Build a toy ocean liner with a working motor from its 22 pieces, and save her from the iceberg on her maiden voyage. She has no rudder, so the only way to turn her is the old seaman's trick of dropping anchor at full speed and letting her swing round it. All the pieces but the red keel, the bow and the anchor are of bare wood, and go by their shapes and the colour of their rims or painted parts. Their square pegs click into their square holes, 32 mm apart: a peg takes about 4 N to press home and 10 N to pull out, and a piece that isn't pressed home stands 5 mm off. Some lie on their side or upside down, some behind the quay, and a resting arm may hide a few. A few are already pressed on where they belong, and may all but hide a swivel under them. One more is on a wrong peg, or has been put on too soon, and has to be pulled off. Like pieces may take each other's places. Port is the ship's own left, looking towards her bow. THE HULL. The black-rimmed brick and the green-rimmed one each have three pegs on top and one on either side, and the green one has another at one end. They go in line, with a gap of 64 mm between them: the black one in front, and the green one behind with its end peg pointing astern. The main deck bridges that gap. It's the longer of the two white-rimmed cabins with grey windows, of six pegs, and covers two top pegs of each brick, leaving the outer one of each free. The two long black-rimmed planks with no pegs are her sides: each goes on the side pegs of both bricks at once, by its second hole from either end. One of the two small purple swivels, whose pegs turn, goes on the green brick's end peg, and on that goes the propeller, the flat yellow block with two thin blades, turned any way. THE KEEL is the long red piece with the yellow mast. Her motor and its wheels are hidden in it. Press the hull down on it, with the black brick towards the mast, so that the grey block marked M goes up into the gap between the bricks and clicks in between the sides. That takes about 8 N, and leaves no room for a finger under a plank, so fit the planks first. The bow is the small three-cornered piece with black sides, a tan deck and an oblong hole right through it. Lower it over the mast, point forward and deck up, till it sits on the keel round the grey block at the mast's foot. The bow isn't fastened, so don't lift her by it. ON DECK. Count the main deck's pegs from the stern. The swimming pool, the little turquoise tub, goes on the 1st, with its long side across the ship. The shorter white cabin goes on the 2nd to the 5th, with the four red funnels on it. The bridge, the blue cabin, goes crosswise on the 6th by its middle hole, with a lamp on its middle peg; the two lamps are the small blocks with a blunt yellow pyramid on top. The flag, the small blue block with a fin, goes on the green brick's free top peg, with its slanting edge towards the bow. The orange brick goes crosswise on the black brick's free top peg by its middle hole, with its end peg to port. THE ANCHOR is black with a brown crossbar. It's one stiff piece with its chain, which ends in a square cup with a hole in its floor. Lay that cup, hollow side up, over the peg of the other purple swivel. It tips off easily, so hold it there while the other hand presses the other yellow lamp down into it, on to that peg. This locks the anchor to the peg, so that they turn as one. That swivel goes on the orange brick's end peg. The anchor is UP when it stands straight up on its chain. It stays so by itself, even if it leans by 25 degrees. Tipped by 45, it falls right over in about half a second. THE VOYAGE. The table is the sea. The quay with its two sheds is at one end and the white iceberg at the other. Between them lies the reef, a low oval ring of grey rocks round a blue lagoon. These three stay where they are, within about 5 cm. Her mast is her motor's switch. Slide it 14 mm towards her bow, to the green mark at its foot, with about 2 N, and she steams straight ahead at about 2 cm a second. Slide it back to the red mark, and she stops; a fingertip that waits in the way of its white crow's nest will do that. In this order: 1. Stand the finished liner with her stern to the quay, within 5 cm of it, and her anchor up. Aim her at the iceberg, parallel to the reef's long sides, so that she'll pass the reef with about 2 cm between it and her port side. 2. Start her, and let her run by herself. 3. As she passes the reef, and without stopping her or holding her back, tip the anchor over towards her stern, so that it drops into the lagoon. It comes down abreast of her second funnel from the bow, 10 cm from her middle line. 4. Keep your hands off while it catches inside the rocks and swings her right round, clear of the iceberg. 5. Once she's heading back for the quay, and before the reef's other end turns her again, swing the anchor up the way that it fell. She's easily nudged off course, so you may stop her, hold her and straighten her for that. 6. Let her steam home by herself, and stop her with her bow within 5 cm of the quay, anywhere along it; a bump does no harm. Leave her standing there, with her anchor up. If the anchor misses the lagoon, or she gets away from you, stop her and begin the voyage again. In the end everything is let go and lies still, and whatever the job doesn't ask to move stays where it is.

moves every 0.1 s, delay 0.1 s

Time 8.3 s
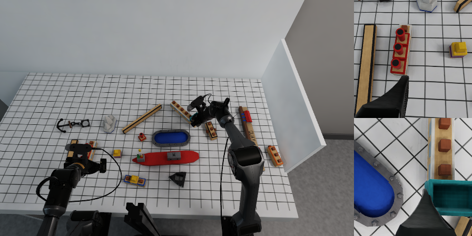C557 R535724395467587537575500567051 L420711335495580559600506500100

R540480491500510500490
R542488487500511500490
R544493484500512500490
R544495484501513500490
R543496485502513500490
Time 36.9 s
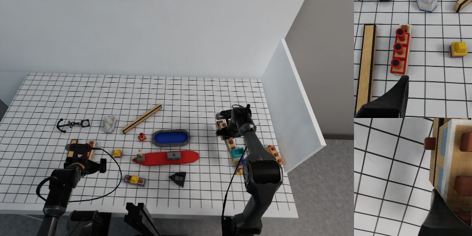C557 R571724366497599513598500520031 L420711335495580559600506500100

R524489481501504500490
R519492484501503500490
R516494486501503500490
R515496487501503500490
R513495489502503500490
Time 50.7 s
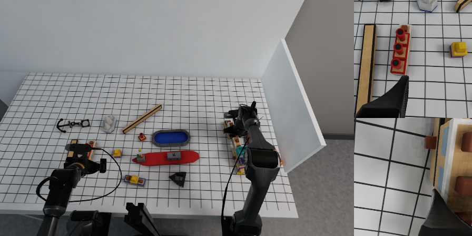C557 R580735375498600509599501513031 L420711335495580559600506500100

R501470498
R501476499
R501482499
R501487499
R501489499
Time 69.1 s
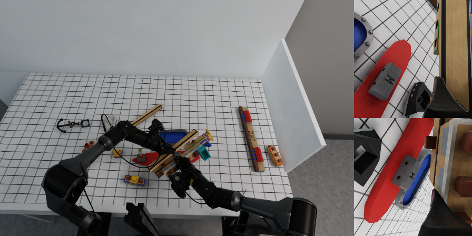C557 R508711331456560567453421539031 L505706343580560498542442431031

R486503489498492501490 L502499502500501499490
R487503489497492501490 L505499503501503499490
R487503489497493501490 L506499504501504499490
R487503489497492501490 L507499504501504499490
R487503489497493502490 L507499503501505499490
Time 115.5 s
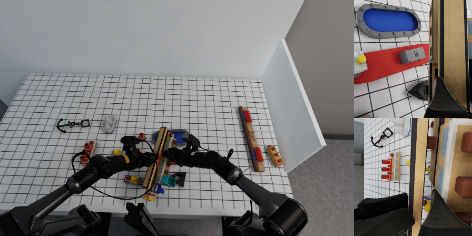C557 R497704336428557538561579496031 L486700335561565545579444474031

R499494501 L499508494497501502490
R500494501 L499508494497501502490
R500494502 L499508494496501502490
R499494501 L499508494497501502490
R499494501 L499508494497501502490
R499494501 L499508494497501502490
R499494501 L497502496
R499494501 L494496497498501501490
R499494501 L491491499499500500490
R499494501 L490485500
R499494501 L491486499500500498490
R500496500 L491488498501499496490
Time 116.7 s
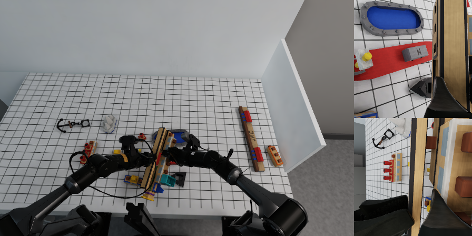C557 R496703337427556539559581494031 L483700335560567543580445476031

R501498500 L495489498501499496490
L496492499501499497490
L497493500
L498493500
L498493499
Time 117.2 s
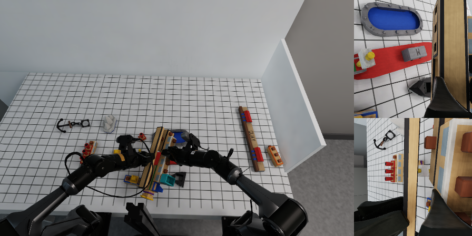C557 R496703337427556539559581494031 L482699335561566544579443476031

L498493499
L498494499
L498494500
L498494500
L498493500
L498493500
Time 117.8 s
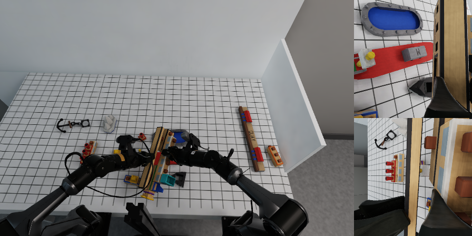C557 R496702337427556539559581495031 L482699335561566544579443476031

L497493500
L497493500
L499491501502501499490
L500489502503501500490
L500489501
L500489502
L501492501
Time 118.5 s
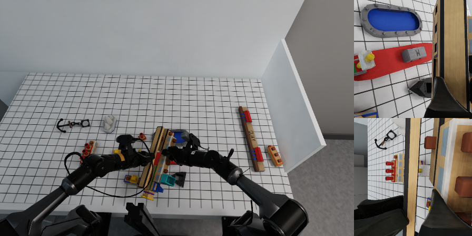C557 R496702337427556539559581495031 L482698335561566545579444475031

L502494501
L503495501
L503496502
L503497503
L502497503
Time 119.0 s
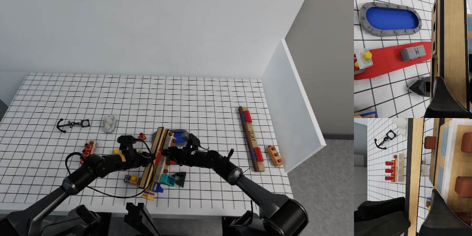C557 R496702337427556539559581495031 L483698334561566544579443475031

L501500502501500500490
L501502501
L501503500500501500490
L501504499500501501490
L501505498499501501490
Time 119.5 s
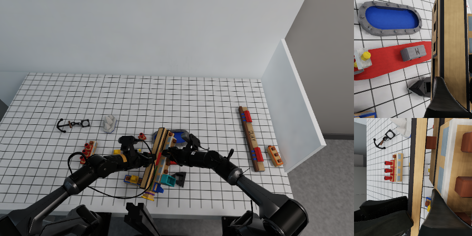C557 R497703337427556539559580495031 L484700335561566544579444475031

R499498501 L501505497
R499498500 L500504497
R499498500 L500504497
R499498501 L500504497
R499497501 L500504497
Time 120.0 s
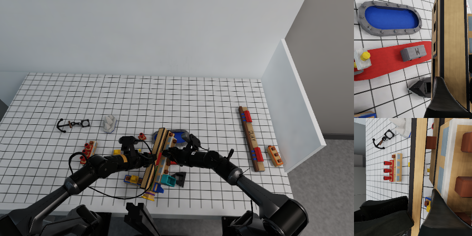C557 R497703337427557539559580495031 L484700335561566544579444475031

R499497501 L500503497
R499497501 L500503497
R499497501 L500503497
R499497501 L500503497
R499497501 L499503497
R499497501 L499503497
R499497501 L499503497
R499497500 L499503497
R499497500 L499503497
R499497500 L500503497
R499497501 L500503498
R499497501 L501503499
R499497501 L502503500
R499497501 L504502501
R499497500 L505502503
R499497500 L504500502
R499497500 L504499502
R498496500 L503499501
R498496500 L503498501
R498496500 L503498501
R498496500 L503498501
R498496500 L503498501
R498496500 L503498501
R498496500 L502498501
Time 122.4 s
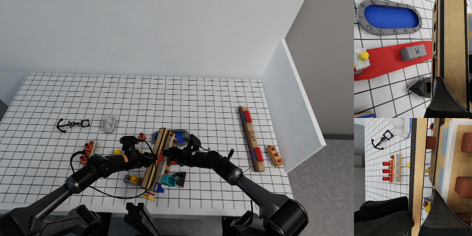C557 R497704337428557539560580494031 L485700335561566543579444475031

R497496500 L501499501
R497496500 L501499500
R497496500
R497496500
R497496500
R497496500
R497496500 L498495501
R497496500 L494490501
R497496500 L491488500
R499497500 L489486499500500499490
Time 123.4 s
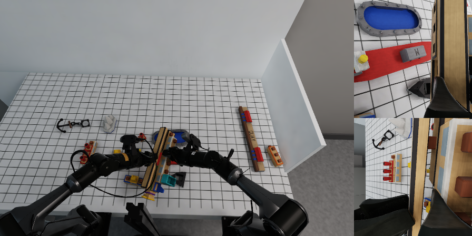C557 R496702337427556539559580496031 L485700335561567542579445474031

R501501500 L490485501
R502502500 L492485502502500497490
R503503501 L494487503502499497490
R503503501 L495488503503499497490
R503504501 L495489503503498498490
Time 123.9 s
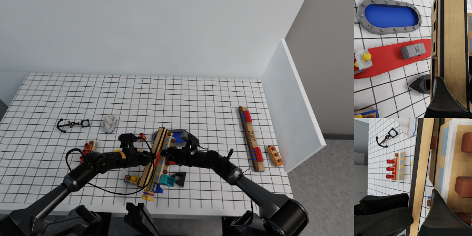C557 R496702336426555539559581497031 L483698335562568540578444474031

R504504501 L495489503503498498490
R504504501 L495489503503498498490
R504504501 L495489503503498498490
R504505501 L496490503503498498490
R504505501 L495490503503498498490
R504505501 L495490503503498498490
R504505501 L495490503503498498490
R504505501 L496490503503498498490
R504505501 L496490503503498498490
R504506501 L496491503502499498490
R504506501 L496492503
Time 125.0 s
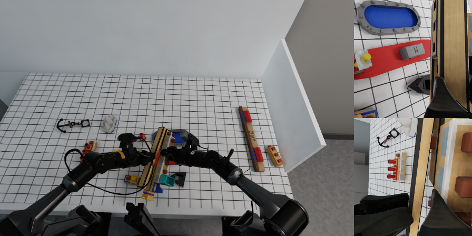C557 R495701336426555539559581498031 L483698335562567540578443474031

R504507502 L496492503502499499490
R504506502 L497492504503498499490
R504506502 L497492504503498499490
R504507502 L497492504503498499490
R505507502498502499490 L496492504503498499490
R505507501498502499490 L496493504503498499490
R505507501498502499490 L496493504503498499490
R505507502498502499490 L496493504503498499490
R505507502498502499490 L496493504502498499490
R505507501498502499490 L498493504502498499490
R505508501497502499490 L500494503
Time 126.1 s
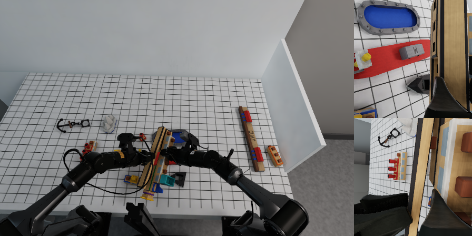C557 R495700336426554539558581499031 L483697335562567540578443474031

R505508501497502499490 L501494502502498499490
R505508502497503499490 L502494502501497499490
R505508501497502499490 L502494503501497499490
R505507502497503499490 L501494503
R505507502497503499490 L500494503
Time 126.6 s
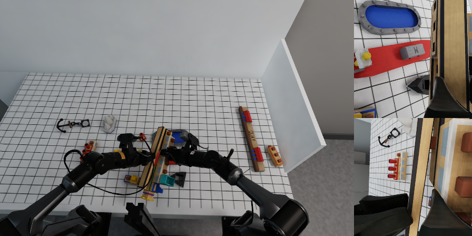C557 R495700336426554539559581499031 L483697335561567541579443476031

R505508502497503499490 L500495503
R505507502498502499490 L500494503
R505507502 L500494503
R505507502498502499490 L500495503
R505507502498502499490 L500495503
R505507502498502499490 L500494503
R505507502498502499490 L500494503
R505507502498502499490 L500495503
R504506501498502500490 L500495503
R502505501 L500495503
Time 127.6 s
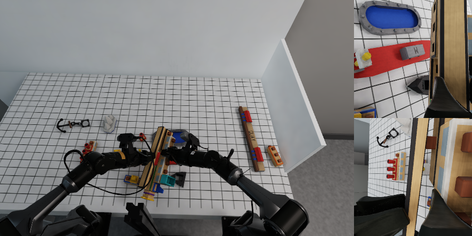C557 R496701337426555539559581497031 L483697335561567541579443476031

R500503499 L500495503
R499502498 L500495503
R499502498 L500495503
R499502498 L500495503
R499503498 L500495503
R499503498 L500496502
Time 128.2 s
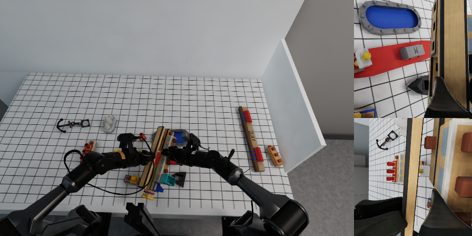C557 R497702337426555540558581496031 L483697335561567542579443476031

R499502498 L500497502
R499502498 L500497502
R499502498 L500498502
R499502498 L500498502
R499503498 L500498502
R499502498 L500498502
R499502498 L500498502
R499502498 L500498501
R499502498
R499502498
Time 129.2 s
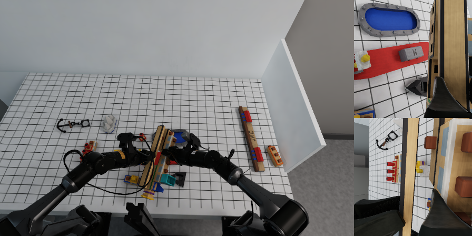C557 R497702337426555540558581496031 L483696335561566543578443476031

R500502499
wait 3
L500500501501500500490
L500500501502501501490
L500500501503501501490
L500500500504501501490
L501501500503501501490
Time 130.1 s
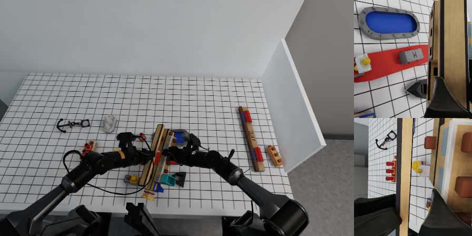C557 R497702337427555540558581496031 L483695336561565545578443474031

L501503499
L501507498
L502509497
L502510497
L502511497
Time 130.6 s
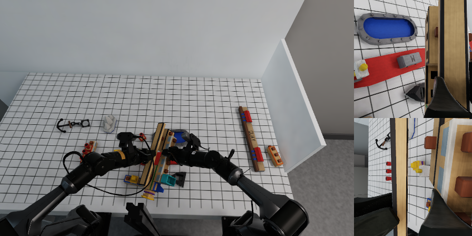C557 R497702337427555540558581496031 L484694336562563546578444473031

L503511498
L503512498
L503514497497501502490
L502517496496501503490
L501517495496501503490
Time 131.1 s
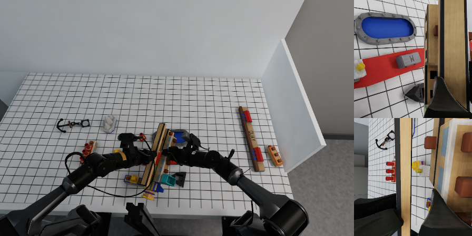C557 R497702337427555540558581496031 L485695336562563546578444472031

L501518495496501503490
L501518495495501504490
L501517495496501503490
L500514496496501503490
L500512496497501502490
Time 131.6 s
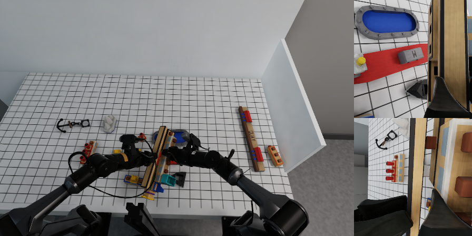C557 R497702337426555540558581496031 L485698335561566544579444474031

L500511497497501502490
L500511497497501502490
L500511497497501502490
L500510497497501502490
L500510497497501502490
L500509497497501502490
L500509497498501502490
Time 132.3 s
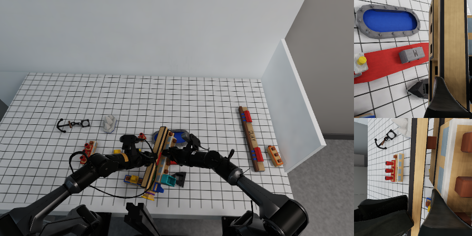C557 R497702337427555539559581496031 L485698335561566544579445473031

L500509497498501502490
L500509497497501501490
L500509497497501501490
L500508497
L500509496497500502490
L500509497497500502490
L500508497497500502490
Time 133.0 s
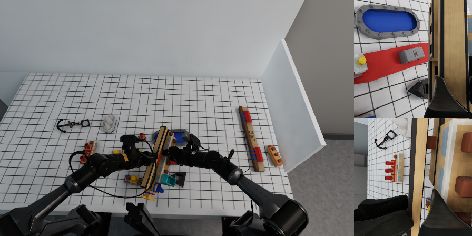C557 R497703337427555539559581496031 L485698335561566544579445473031

L500508496497501502490
L500508496498501502490
L499510496497500502490
L498511496497500502490
L497513496496499502490
L496514496496499502490
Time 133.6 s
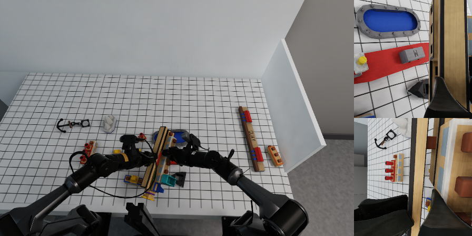C557 R497703337427555539559581496031 L485699335561566544579445473031

L497514496496499502490
L497513495496500502490
L497512495496500502490
L497512495496500502490
L498511495497500502490
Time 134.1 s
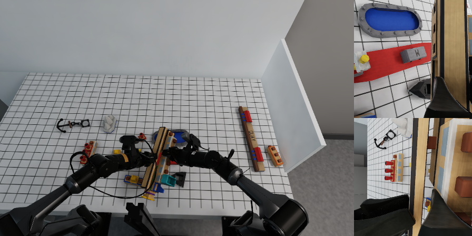C557 R497703337427555539559581496031 L485700335560566544579445474031

L498510496497500502490
L498510496497500502490
L498510496497500502490
L498510496497500502490
L498510496497500502490
L498510496497500502490
L498510496497500502490
L498509497497500502490
L498508497
L498507497
L497507498
L498507497
L498507497
L498507497
L498507498
L498507497
L498507497
L498507498
R497490501501501502490 L496516492495502504490
R495481502502501504490 L495524487492503506490
R493472503503501507490 L494532481489504509490
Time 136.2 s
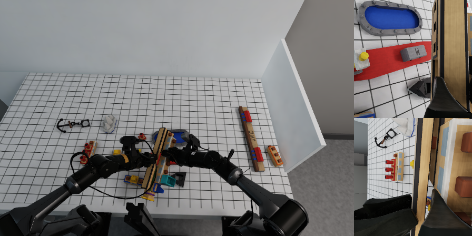C557 R496703336426556539558581495031 L485700335560567544579444475031

R491464504505501508490 L493538476486505511490
R490455504506502511490 L491543472484506512490
R488447504506502513490 L489548466482507514490
R488439505507502515490 L487554461479509516490
R487430505508503517490 L485559456477510517490
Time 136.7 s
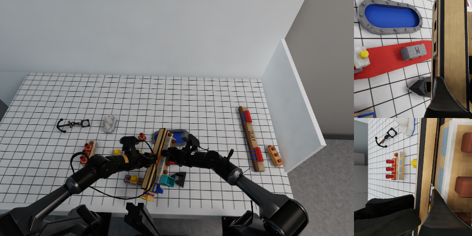C557 R495702336426555538558581495031 L485701334560567543579444476031

R489434506508503516490 L485557457477509517490
R489435506508503516490 L485556458478509517490
R489435506508503516490 L485556458478509517490
R489435506508503516490 L485556458478509517490
R489435506508503516490 L485556458478509517490
R491445507508503513490 L487549464481507514490
R493454507507503511490 L489541471484506512490
R495465506506502508490 L490531477488505510490
R497473506505502506490 L490523482490504508490
R499479506504502505490 L491517486492503506490
R498479505504502505490 L491519486492503506490
